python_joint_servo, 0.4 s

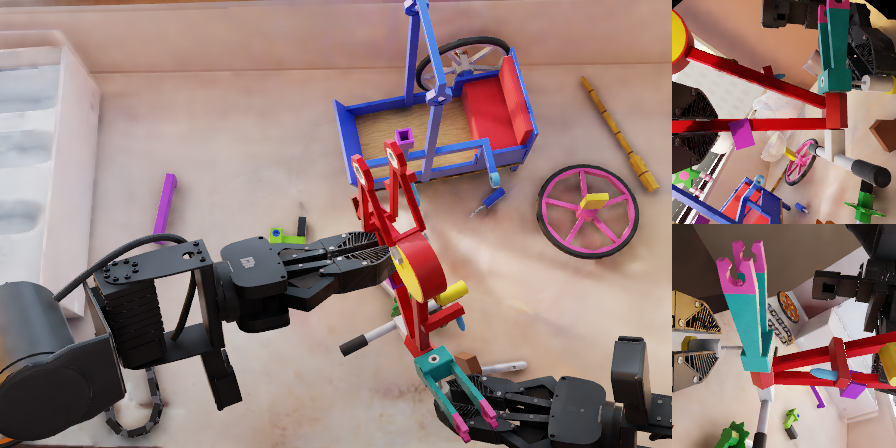R joints -54 -74 119 -116 -60 -25 17, 238 -74 106, 19 93 -33, 85 -32 -42, 17. L joints -19 59 -42 -126 -98 -24 8, 363 -5 230, 31 -91 -28, 71 42 -56, 12. Camera 159 0 909, 32 6 -94, 2 -100 -6
right.servo_j([-0.939, -1.284, 2.078, -2.019, -1.048, -0.438, 0.305])
right.gripper.move(0.017)
left.servo_j([-0.326, 1.025, -0.727, -2.204, -1.705, -0.413, 0.147])
left.gripper.move(0.012)

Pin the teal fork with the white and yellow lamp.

right.servo_j([-0.968, -1.302, 2.066, -2.055, -1.066, -0.400, 0.308])
right.gripper.move(0.000)
left.servo_j([-0.326, 1.025, -0.727, -2.204, -1.705, -0.411, 0.147])
left.gripper.move(0.000)
